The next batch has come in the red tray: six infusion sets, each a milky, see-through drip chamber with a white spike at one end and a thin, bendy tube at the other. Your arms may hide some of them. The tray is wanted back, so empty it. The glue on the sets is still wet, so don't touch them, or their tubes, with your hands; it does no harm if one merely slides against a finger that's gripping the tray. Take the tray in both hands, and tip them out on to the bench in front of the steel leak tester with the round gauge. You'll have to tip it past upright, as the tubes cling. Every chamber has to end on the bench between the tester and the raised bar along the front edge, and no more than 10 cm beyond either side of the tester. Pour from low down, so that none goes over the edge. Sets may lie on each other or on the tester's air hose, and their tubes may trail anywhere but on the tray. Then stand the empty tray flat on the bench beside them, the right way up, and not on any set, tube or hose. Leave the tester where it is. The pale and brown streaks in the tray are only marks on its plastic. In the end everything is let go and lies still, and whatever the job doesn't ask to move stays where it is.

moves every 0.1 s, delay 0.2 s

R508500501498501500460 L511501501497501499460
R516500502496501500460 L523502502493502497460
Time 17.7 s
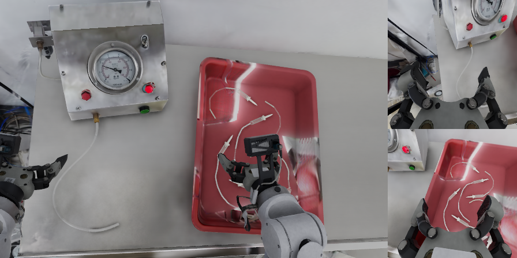C572 R561683291483558580598504518121e577678169 L445678287512559580599497487121e437674163

R527498504495502499460 L537501504490503495460
R533497504493503498464 L545501505488504495465
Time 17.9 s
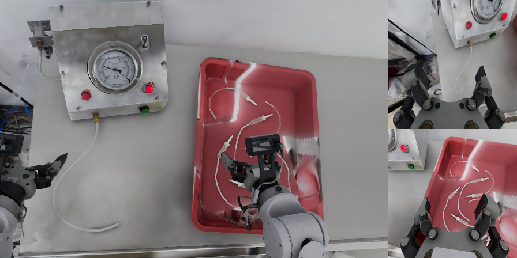C572 R563683291483560578598505517090e578678171 L448679287514563577599495487090e439674166

R539497505491503498476 L554501507486505494476
R543497507490503499489 L560501507484506493489
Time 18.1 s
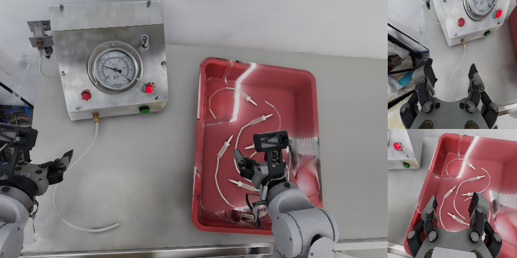C572 R569683291486565575599504515066e580678175 L457680287518569570598490485066e442675173

R546498508490505498500e534488527 L563502507483506493500e498489552
R546498507489505498500e540484525 L564502508483505494500e455477564
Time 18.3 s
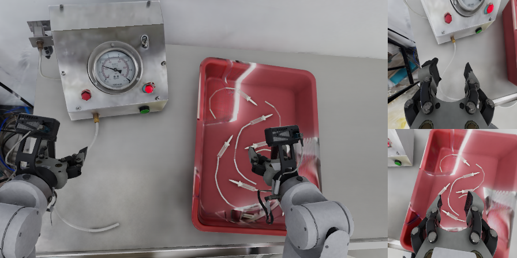C572 R577683292487571569599505513055e584677180 L468682289524576561597482483055e444674182

R547500506487504497500 L558505507484506497500
R547499507487505497500 L554507507485506499500
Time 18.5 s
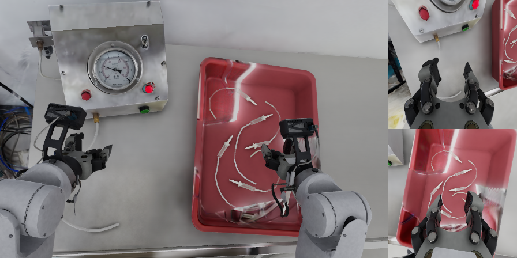C572 R586684293490577564599505510055e591674186 L483682290533580550594471484055e440670193

R545500507487505497500e560460518 L559508506484505496500e513472549
R547503505485505496500 L560508506484504496500
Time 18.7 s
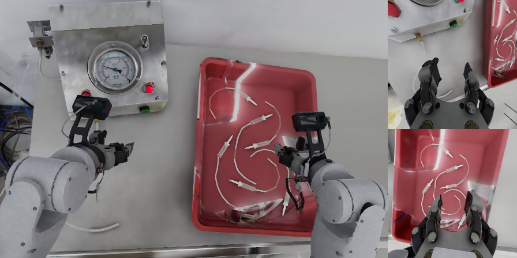C572 R594684295493582556600505506055e599669191 L494684292536585539593468484055e435665204

R550506503483505495500 L559509506484502497500
R547507504482506496500e542443525 L562509503484502497500
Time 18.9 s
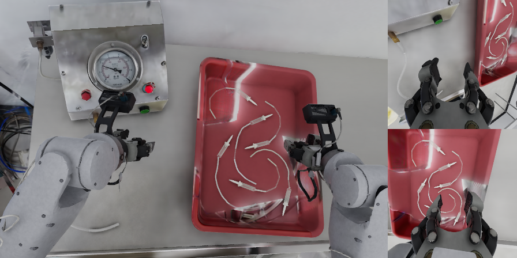C572 R602685296496588547600503503055e610661195 L505686293540587528592463485055e440660213

R542507504483506495500e530447526 L553510502487501497500e534472526
R538506503485506495500 L545509502490500498500e527472521
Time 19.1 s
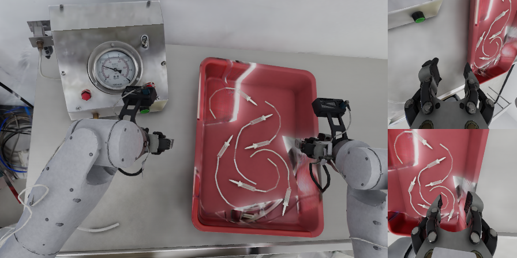C572 R609688297498594535600502499055e618651200 L517688294542589517591459489055e448655219

R526505503488504497500 L529510503493499500500
R518505503490504498500e503472522 L525506500495499500500
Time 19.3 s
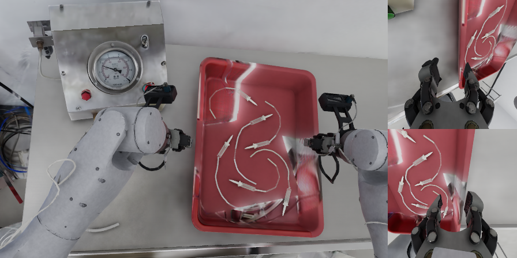C572 R616690298503597525600498495055e622642205 L527691295544589511590456493055e454650223

R509501502494502499500 L513503500
R506497502 L505500500e500494505
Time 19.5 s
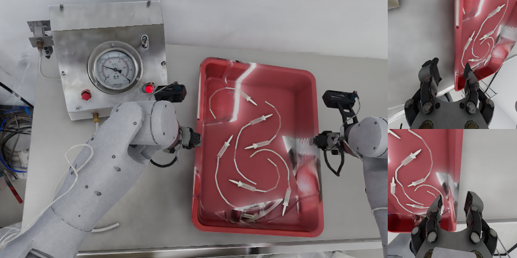C572 R619691298504598517600497493055e622637209 L531692296544589508590456495055e458647225

R501498501 Le496496504
L498501502
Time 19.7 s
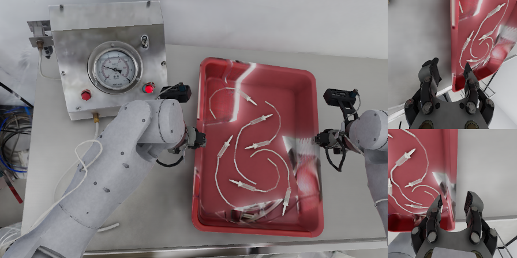C572 R621691298505599516600496492055e622635211 L534692295545589507589455495055e459645226

hold
hold
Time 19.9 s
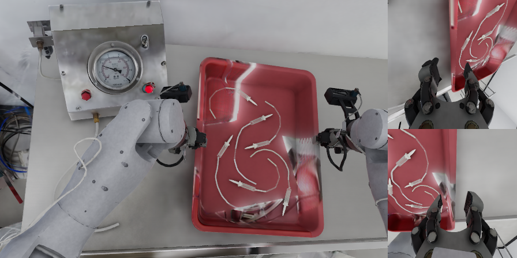C572 R621691298505599516600496492055e622635211 L533692295545589507589456495055e459645226

hold
hold
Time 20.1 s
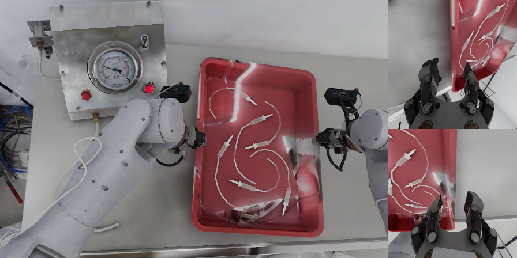C572 R621691298505599515600496492055e622635211 L533692296545589507590456495055e459645226

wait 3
R501510501 L505509500
R502521503 L510519500
R501531503 L515526499
R501534503e496503503 L516529499
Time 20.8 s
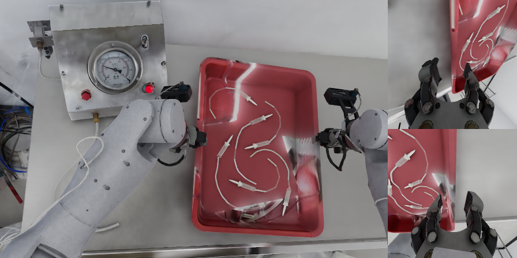C572 R621694299505599516600496492055e622636211 L535696296544589508590456495055e461645226

R501528502e498500503 L512523499e512490503
R502519501 L509517499e508490504
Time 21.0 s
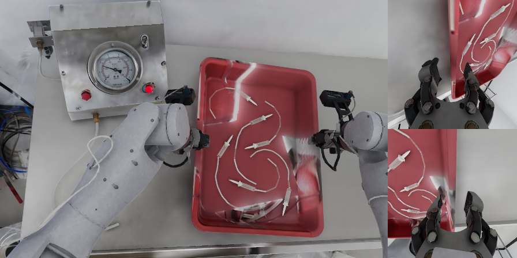C572 R621701300505599516600497492055e621637212 L538702297544589508590456495055e464644226

R501509502501501499460 L502509502500501501460
R499504501500500500460 L500503500500501500460
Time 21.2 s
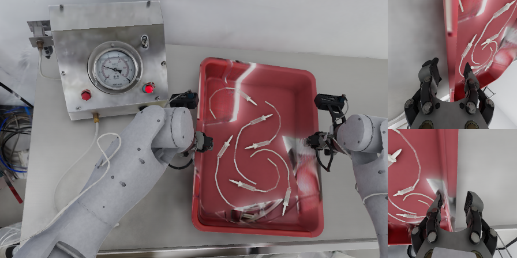C572 R622705300505599515600496492055e620637212 L540705297545589508589455495055e466642226

R500501500500500500460 L500499500500501500460
R501501500500500499476 L500500500500500500477
